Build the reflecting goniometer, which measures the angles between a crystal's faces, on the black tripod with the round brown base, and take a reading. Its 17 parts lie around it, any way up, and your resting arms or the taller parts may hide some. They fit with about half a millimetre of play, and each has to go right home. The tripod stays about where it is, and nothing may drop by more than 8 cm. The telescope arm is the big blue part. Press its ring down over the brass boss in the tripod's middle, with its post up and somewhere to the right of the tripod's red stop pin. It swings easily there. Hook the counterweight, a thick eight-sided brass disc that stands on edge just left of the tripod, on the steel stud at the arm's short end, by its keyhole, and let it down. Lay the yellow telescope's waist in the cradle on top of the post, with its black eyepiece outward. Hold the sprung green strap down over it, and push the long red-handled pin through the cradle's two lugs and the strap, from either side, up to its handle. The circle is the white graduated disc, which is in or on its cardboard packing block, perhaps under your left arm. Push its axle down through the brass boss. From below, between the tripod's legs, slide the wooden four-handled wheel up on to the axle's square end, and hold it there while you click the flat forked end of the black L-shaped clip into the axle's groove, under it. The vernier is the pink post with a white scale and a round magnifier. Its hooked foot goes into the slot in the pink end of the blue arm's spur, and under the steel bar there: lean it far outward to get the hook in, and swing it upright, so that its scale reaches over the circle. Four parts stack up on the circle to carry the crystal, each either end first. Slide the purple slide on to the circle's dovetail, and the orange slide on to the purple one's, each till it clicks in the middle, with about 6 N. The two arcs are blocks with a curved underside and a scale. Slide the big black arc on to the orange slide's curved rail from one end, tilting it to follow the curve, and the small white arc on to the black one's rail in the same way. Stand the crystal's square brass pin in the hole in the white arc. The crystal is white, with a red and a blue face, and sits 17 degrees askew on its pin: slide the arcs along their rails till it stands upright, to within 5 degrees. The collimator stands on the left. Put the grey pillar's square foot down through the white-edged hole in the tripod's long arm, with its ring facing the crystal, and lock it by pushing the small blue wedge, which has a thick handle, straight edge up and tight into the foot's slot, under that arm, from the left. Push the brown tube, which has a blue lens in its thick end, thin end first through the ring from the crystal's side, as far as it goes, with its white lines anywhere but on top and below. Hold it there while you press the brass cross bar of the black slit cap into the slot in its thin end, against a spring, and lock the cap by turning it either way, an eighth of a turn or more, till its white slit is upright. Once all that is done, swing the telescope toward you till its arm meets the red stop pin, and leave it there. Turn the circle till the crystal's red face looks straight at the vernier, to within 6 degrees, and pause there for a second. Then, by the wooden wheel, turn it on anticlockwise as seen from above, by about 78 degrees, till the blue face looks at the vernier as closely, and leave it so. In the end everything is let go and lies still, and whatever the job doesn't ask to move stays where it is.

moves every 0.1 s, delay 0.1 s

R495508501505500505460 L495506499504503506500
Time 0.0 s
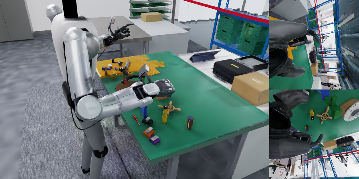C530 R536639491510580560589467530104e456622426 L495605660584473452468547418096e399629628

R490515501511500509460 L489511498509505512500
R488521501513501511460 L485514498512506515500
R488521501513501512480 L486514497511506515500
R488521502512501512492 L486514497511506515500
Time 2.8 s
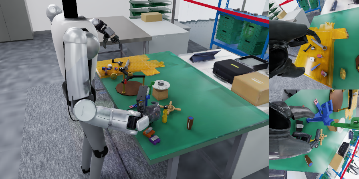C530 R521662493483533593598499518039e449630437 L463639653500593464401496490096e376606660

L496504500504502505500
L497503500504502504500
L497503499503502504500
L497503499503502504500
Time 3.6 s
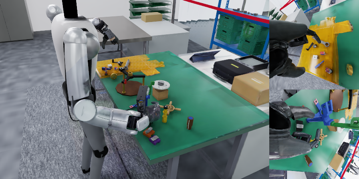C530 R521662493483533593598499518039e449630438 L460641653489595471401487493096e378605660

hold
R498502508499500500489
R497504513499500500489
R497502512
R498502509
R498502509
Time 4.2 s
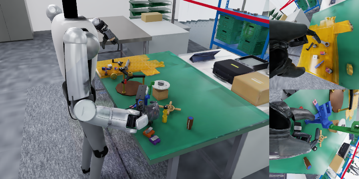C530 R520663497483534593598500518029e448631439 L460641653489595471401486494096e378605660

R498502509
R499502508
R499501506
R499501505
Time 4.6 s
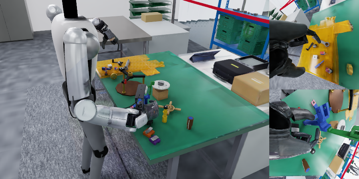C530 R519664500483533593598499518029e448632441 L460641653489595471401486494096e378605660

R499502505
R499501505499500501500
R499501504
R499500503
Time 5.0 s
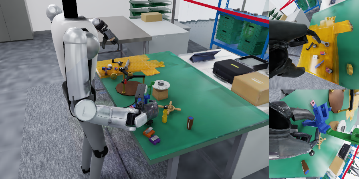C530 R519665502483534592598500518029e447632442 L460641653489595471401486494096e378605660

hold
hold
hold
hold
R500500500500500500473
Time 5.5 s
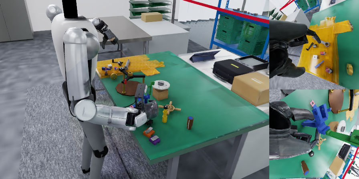C530 R519665503483534592598501518029e447633442 L460641653489595471401486494096e378605660

R500500500500500500473
R500500500500500500488
R500500500500500500488
R500500500500500500488
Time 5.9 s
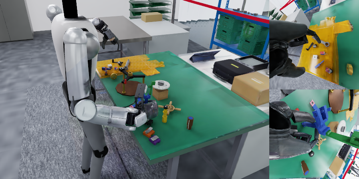C530 R519665503483534592598501518016e447632442 L460641653489595471401486494096e378605660

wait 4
R500489500
R500477500
R498468503
R496465506
R491462517501501499490
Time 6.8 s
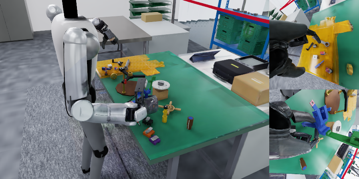C530 R519654504483535592598501518016e443632441 L460641653489595471401486494096e378605660

R488461526501502499490
R485460532501503500490
R485460534
R483462536502502499490
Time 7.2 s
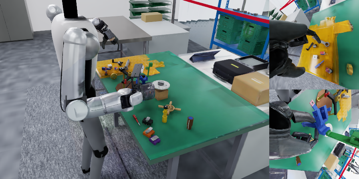C530 R514641514486535593599501514016e438633444 L460641653489595471401486494096e378605660

R484463537501503499490
R484473536
R485482535502502499490
R486489531
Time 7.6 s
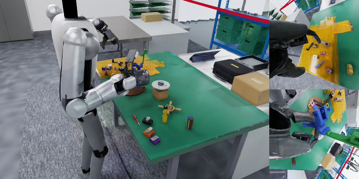C530 R508629529490536593599500511016e434635453 L460641653489595471401486494096e378605660

R489492523502501500490
R494497515
R495500513501501500490
R495501513
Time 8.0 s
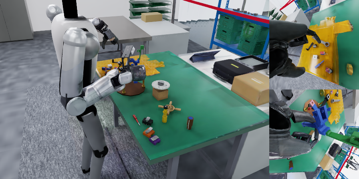C530 R505627537492535593600500509016e432636460 L460641653489595471401486494096e378605660

R495501513500501500490
R495501512
R494501512501501501490
R495501512
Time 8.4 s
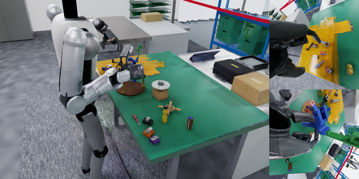C530 R503628542493535594600500507016e430636463 L460641653489595471401486494096e378605660

R494502513500501500490
R495503513
R494502513
R495502512501501500490e502500501
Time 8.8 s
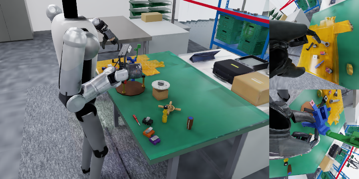C530 R501629547494535593600500506016e428636467 L460641653489595471401486494096e378605660

R495502511e504501499
R495503509
R497502508
R499501505
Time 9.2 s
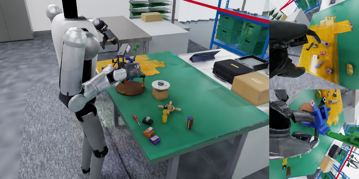C530 R499630552495535594600500505016e429636468 L460641653489595471401486494096e378605660

R499500504
R498500504500501500490
R498500505e505501497
R497501505e507501495
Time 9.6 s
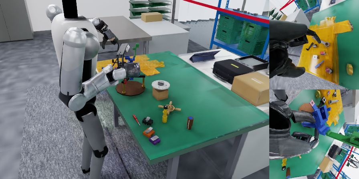C530 R498630553496534594600500504016e429636469 L460641653489595471401486494096e378605660

R498502505
R499502503
hold
hold
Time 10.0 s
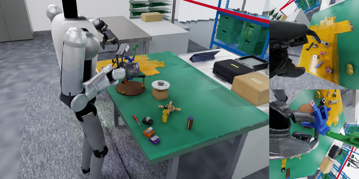C530 R498631554496535594600500504016e430637468 L460641653489595471401486494096e378605660

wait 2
R499501500501501499490
R498503500
R497505501500501499490
R497505501501501499490
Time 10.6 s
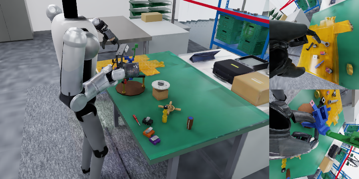C530 R497631555498534594600498503016e430637468 L460641653489595471401486494096e378605660

R497504500
R499502500e503501495
Re505501495
hold
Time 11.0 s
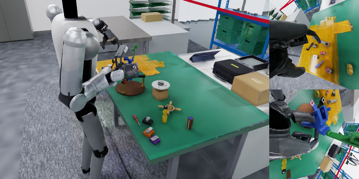C530 R497632555499533595600498502016e429637467 L460641653489595471401486494096e378605660

hold
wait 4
R499502499499501500490
R499504499
R499504500
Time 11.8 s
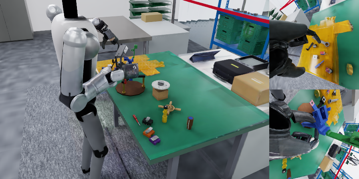C530 R497633555499534594600498502016e430637467 L460641653489595471401486494096e378605660

R500502501
R499501501e505501496
R499501500e505501495
R499502499
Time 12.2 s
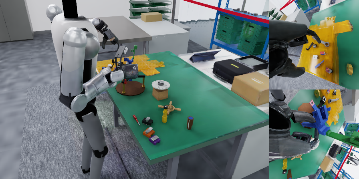C530 R497634555499533594600498501016e430637466 L460641653489595471401486494096e378605660

R500502499
R500503499
R500504500
R500505500
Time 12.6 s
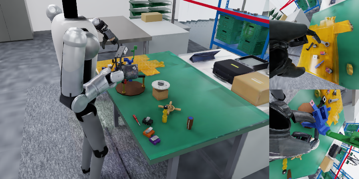C530 R496634555499533594600498501016e431637465 L460641653489595471401486494096e378605660

R500506500
R500508500
R500508500e505500496
R500506500e505500495
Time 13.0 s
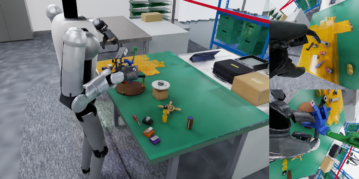C530 R497636555500533594600498501016e431637465 L460641653489595471401486494096e378605660

R499505500
R499505500
R499504500
R500505500
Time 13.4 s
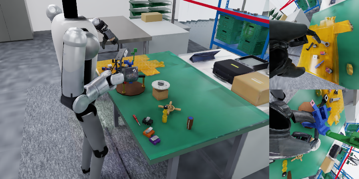C530 R497638555500533594600498501016e432637464 L460641653489595471401486494096e378605660

R500505500
R499504500
R499502500
hold
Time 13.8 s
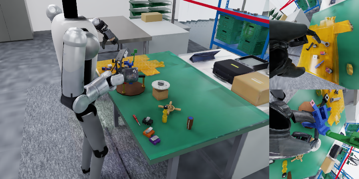C530 R497639555499533594600498501016e432637464 L460641653489595471401486494096e377606660

hold
L502511490498497498474
L503522480495495497474
L502528474492495496490
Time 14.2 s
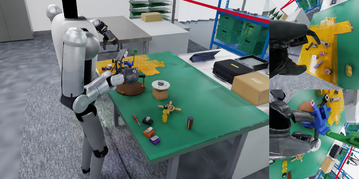C530 R497639555500533594600498501016e432637464 L461645649492595468401489490069e376608658

L503528475492495496500
L503529474492495496500
L502529474492495496500
L501529473492495496500
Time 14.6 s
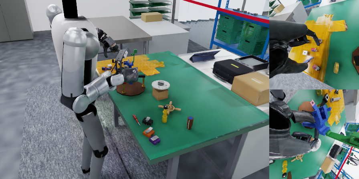C530 R497639555500534594600498501016e432637464 L462656640501591458402494484069e374615651

L502529474492494496500
L502527475493495497500
L501518483495497498500
L501514487496498498500
